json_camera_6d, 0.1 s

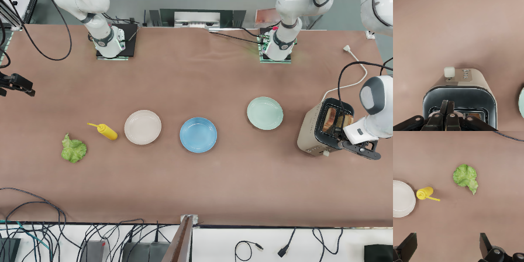R -587 -124 654, -5 26 96, -100 1 -6, 84. L 605 39 831, 12 27 95, -89 -39 22, 0. Camera 1045, 0 -31 -95
{"right": {"position": [-0.587, -0.124, 0.654], "rotation": [0.027, 0.964, -0.263, -0.998, 0.012, -0.057], "gripper": 0.084}, "left": {"position": [0.605, 0.039, 0.831], "rotation": [-0.433, 0.879, -0.199, -0.893, -0.390, 0.224], "gripper": 0.000}}

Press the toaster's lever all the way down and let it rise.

{"right": {"position": [-0.587, -0.124, 0.654], "rotation": [0.027, 0.964, -0.263, -0.998, 0.012, -0.057], "gripper": 0.084}, "left": {"position": [0.602, 0.089, 0.857], "rotation": [-0.401, 0.902, -0.160, -0.904, -0.362, 0.226], "gripper": 0.000}}
